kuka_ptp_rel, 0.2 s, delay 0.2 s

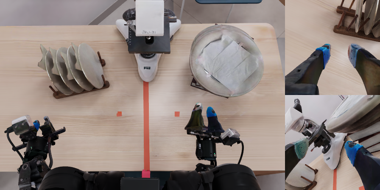R joints -33 7 0 93 46 23 30, 253 -180 194, 100 -2 8, 4 -70 -71, 57. L joints 44 -28 -23 111 -50 6 16, 230 324 161, 82 18 -54, 32 -93 17, 26. Camera 7 3 998, 34 1 -94, -2 -100 -1

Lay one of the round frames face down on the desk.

R: PTP_REL {A1 1.71, A2 -2.60, A3 -1.03, A4 -1.62, A5 4.13, A6 1.03, A7 2.08}
R: GRIP(49.9)
L: PTP_REL {A1 0.07, A2 -0.20, A3 -0.02, A4 -0.28, A5 -0.15, A6 -0.29, A7 -0.04}
L: GRIP(24.5)
